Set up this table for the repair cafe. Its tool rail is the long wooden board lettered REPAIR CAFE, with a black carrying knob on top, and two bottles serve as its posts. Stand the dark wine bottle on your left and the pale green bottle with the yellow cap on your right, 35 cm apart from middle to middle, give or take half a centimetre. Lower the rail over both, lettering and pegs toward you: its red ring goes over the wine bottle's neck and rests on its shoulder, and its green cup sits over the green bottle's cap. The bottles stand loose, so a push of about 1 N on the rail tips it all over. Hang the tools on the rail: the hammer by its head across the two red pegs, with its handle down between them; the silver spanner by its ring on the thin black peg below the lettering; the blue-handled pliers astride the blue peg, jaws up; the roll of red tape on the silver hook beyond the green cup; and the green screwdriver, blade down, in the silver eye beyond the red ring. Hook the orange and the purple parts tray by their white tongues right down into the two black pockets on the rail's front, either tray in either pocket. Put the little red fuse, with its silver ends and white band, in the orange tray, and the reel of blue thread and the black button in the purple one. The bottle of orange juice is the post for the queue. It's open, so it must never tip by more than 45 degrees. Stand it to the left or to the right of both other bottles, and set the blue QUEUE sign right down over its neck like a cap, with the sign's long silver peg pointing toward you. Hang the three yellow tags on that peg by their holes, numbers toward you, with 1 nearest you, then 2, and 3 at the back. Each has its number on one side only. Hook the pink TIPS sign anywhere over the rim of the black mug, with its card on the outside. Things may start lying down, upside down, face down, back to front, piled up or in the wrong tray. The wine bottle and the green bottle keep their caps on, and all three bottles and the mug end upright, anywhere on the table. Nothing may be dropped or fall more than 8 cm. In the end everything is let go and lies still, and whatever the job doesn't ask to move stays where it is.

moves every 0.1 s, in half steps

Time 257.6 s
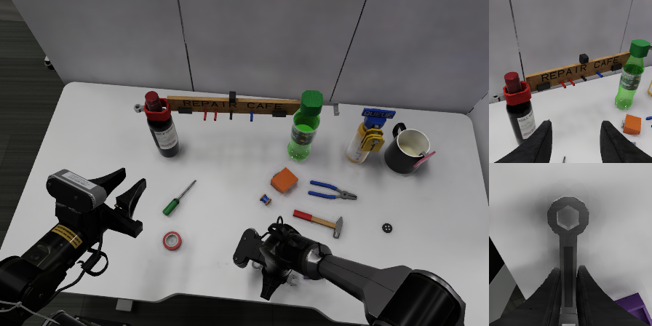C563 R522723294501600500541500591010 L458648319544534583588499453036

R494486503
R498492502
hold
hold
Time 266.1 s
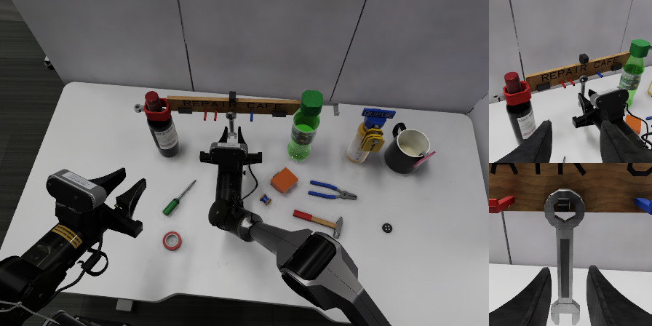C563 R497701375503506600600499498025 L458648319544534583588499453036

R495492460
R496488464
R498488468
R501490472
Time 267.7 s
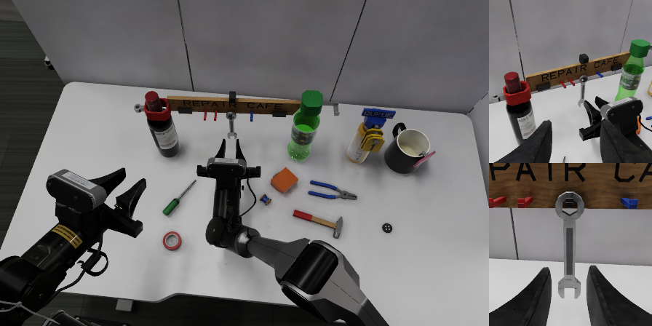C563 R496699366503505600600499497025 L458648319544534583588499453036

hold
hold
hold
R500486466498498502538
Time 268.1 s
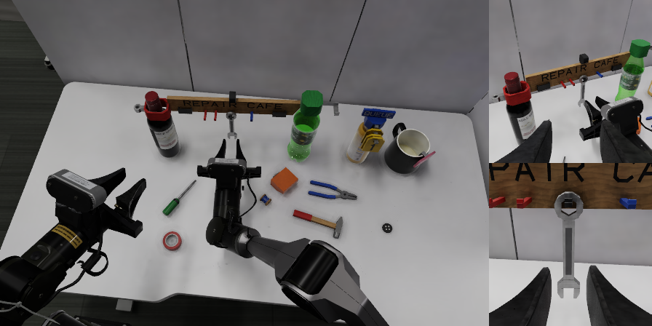C563 R497699366503505600600499497025 L458648319544534583588499453036

R500470434497496506538
R503460405489484524522
R507458392479474541500
R512478414468472554500
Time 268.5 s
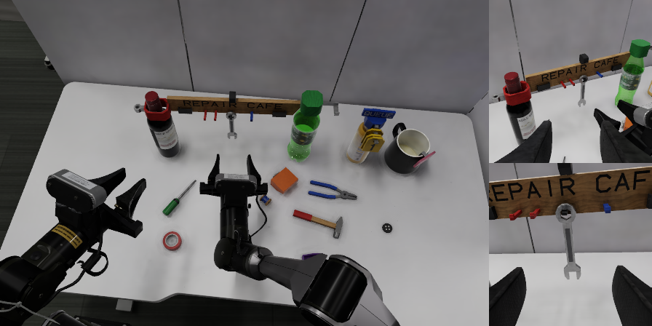C563 R498692352496510599600509503062 L458648319544534583588499453036

R508500437459470561500
R500522454451472562500
R501534462445474561500
R504540469440482556500
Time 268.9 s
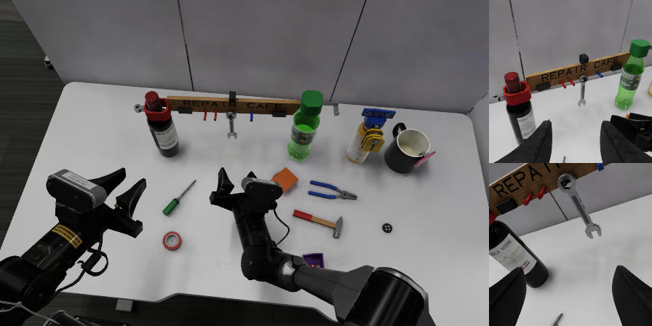C563 R500692341474531591586551507062 L458648319544534583588499453036

R507542471438486552500
R511544473433492548500
R517546472431496547500
R523546475426504541500
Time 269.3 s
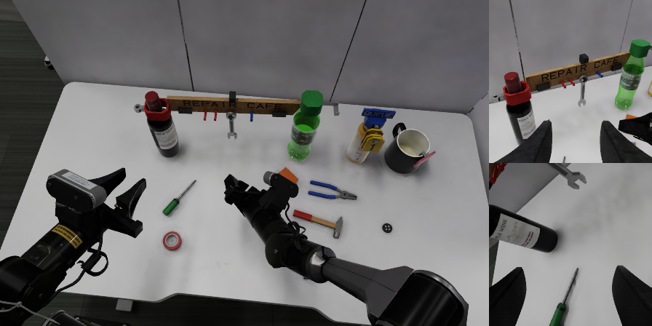C563 R502698337460551576566573485062 L458648319544534583588499453036

R532546478424508535500
R542542485425516529500
R549534492424522525500
R563528500426530519500
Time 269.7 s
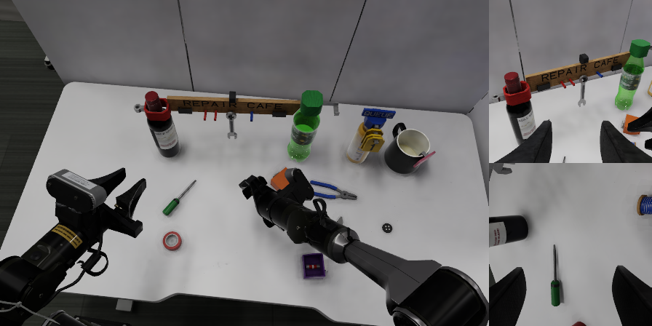C563 R509704335456571554548570447062 L458648319544534583588499453036

R577526505425536513500
R596526511428540505500
R604526514430546500500
R617528520433552496500
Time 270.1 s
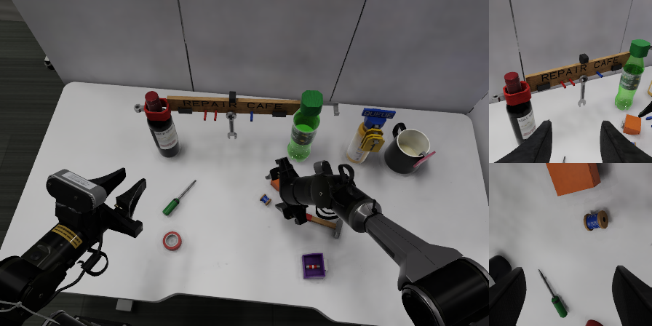C563 R524706338463586535527546415062 L458648319544534583588499453036

R628528523435554492500
R638530526438558489500
R644532527440560487500
R632542528448556486500
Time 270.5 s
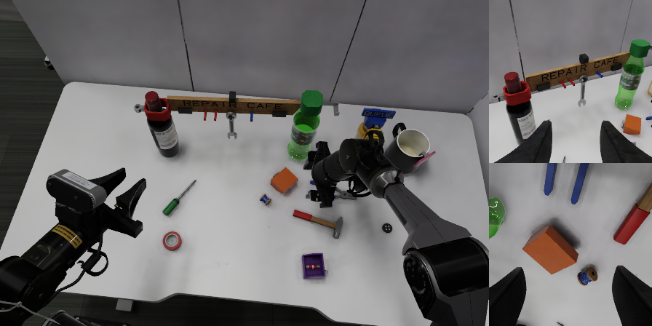C563 R545709344475595517496517402062 L458648319544534583588499453036

R620552528456552485500
R583562518469536490500
R550566510479522492500
R524548501485510496500
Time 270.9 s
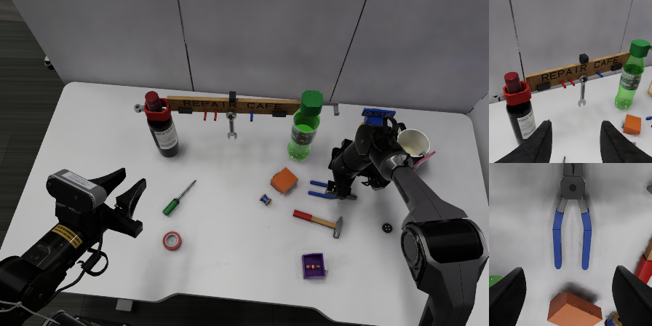C563 R558718348482598507477503403062 L458648319544534583588499453036

R512526499492504497500
R510510501
R508506499
R508506499
R508506499
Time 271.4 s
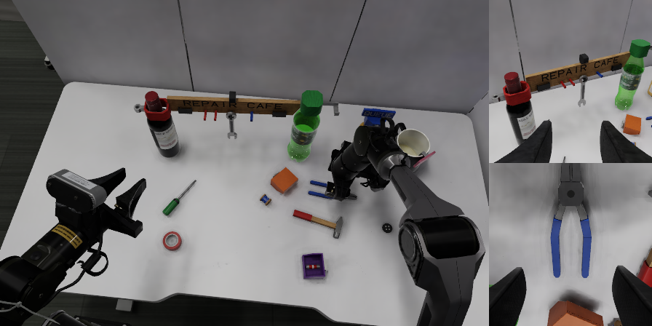C563 R558719348483598506476502403062 L458648319544534583588499453036

R506506499
R503504496
R503504494
R503502496
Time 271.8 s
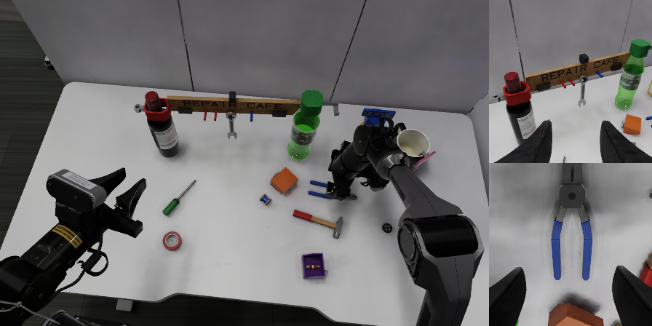C563 R558720348483598505476501403062 L458648319544534583588499453036

hold
hold
hold
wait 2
R494522501
